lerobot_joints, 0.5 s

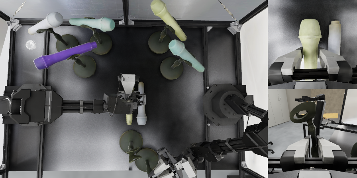R joints 43 16 49 17 -67 -6, -288 -94 183, -48 87 5, 88 48 0, 15. L joints -1 32 -2 17 61 -99, 47 -2 27, 25 -1 -97, 0 -100 1, 34. Camera 4 -14 927, 8 -1 -100, 0 -100 1
{"right_j1.pos": 42.6, "right_j2.pos": 15.7, "right_j3.pos": 49.2, "right_j4.pos": 17.0, "right_j5.pos": -66.8, "right_j6.pos": -6.2, "right_grip.pos": 23, "left_j1.pos": -1.1, "left_j2.pos": 31.7, "left_j3.pos": -1.7, "left_j4.pos": 16.6, "left_j5.pos": 60.6, "left_j6.pos": -99.4, "left_grip.pos": 51}

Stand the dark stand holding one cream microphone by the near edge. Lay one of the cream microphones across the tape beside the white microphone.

{"right_j1.pos": 42.5, "right_j2.pos": 11.7, "right_j3.pos": 55.0, "right_j4.pos": 19.6, "right_j5.pos": -67.8, "right_j6.pos": -6.5, "right_grip.pos": 0, "left_j1.pos": -1.5, "left_j2.pos": 32.1, "left_j3.pos": -1.5, "left_j4.pos": 16.3, "left_j5.pos": 60.6, "left_j6.pos": -99.7, "left_grip.pos": 0}
